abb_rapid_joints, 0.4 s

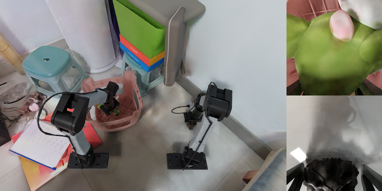R joints -20 121 52 -21 0 -25, 279 -364 21, 0 0 -100, 9 -100 0, 84. L joints -19 101 53 -32 -6 -65, 310 176 123, 19 5 -98, 73 -68 11, 56. Camera -146 -14 1014, 53 -1 -85, 0 -100 2
T_ROB_R: MoveAbsJ [-20.2,121.1,51.6,-20.6,0.0,-25.2], vmax, fine, tool0;
T_ROB_R: g_MoveTo 83.9;
T_ROB_L: MoveAbsJ [-18.5,101.1,53.1,-32.0,-6.1,-65.4], vmax, fine, tool0;
T_ROB_L: g_MoveTo 56.3;

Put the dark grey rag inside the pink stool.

T_ROB_R: MoveAbsJ [-19.9,122.5,51.9,-20.1,0.2,-25.9], vmax, fine, tool0;
T_ROB_R: g_MoveTo 68.8;
T_ROB_L: MoveAbsJ [-17.4,111.5,47.1,-20.3,-5.6,-63.7], vmax, fine, tool0;
T_ROB_L: g_MoveTo 16.7;
